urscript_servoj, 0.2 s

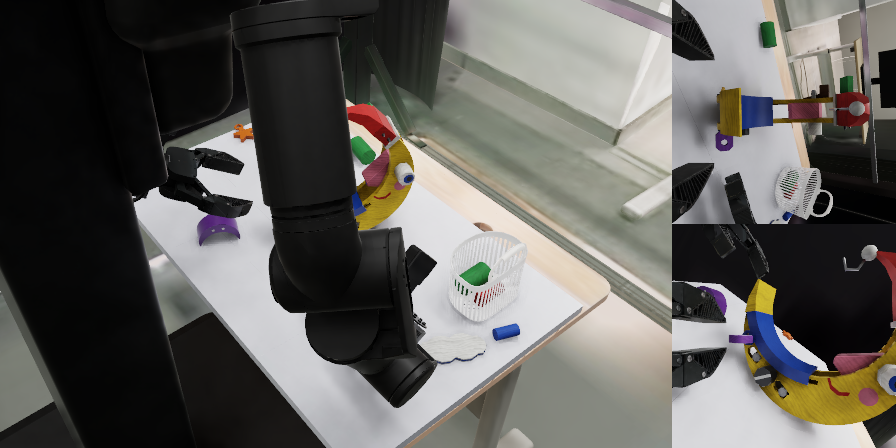R joints 10 -28 39 -60 -47 -11 61, 175 -53 54, 19 97 -17, 60 -25 -76, 28. L joints 6 50 -90 -95 15 -31 56, 134 98 125, 82 -37 -43, -41 -91 -1, 101. Camera -320 -720 898, 45 58 -68, 79 -61 0
servoj([0.1694, -0.4874, 0.6840, -1.0431, -0.8124, -0.1869, 1.0721]) # right
rq_move(190) # right
servoj([0.1052, 0.8748, -1.5626, -1.6663, 0.2682, -0.5487, 0.9797]) # left
rq_move(17) # left

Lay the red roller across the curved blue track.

rq_move(188) # right
servoj([0.1161, 0.8863, -1.5684, -1.6750, 0.2570, -0.5552, 0.9895]) # left
